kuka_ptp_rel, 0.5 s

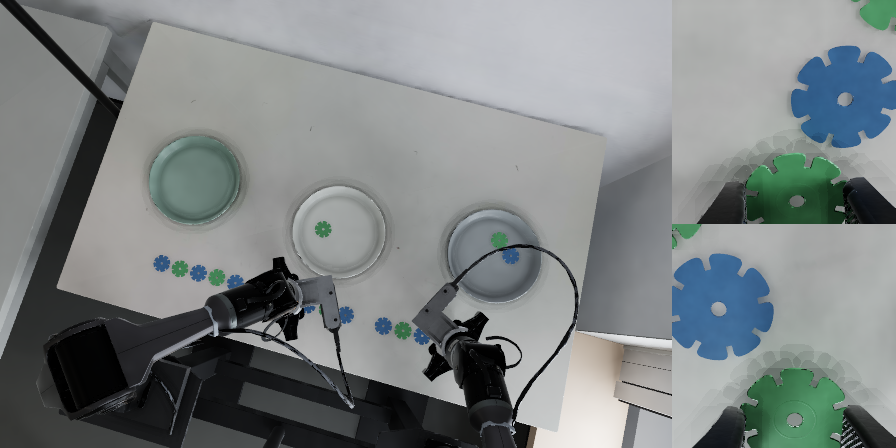R joints 12 89 -34 2 37 -52, 218 -243 25, 3 1 -100, 89 -46 3, 31. L joints -49 101 -57 -2 44 16, 208 62 25, 0 -1 -100, -89 -46 0, 32. Camera 224 -37 986, 15 6 -99, 29 -96 -1

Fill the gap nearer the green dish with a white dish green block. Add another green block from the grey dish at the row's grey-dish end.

R: PTP_REL {A1 0.31, A2 -0.03, A3 0.32, A4 -0.56, A5 -0.48, A6 0.75}
R: GRIP(24.9)
L: PTP_REL {A1 -0.02, A2 0.11, A3 -0.14, A4 -0.02, A5 0.22, A6 -0.24}
L: GRIP(25.4)
